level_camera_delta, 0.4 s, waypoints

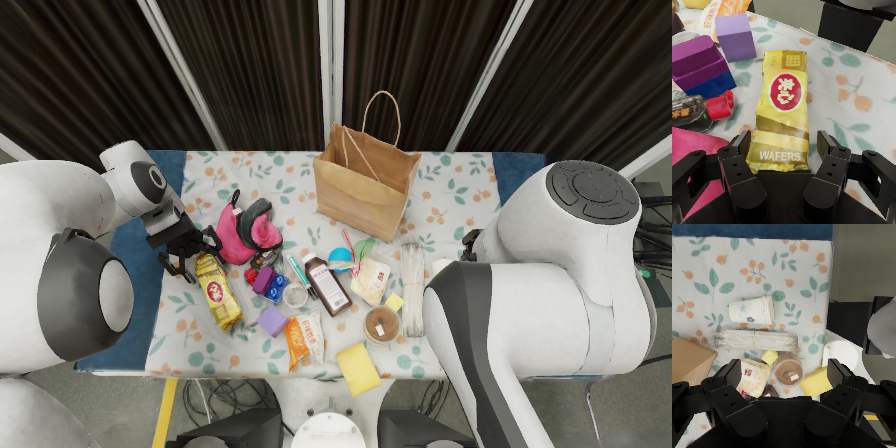R 207 588 128, 2 100 -3, 3 -3 -100, 85. L -330 839 232, 37 73 -58, -85 1 -53, 66. Camera 882, -2 92 39, 100 2 0

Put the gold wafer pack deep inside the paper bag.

L486507493481486488499
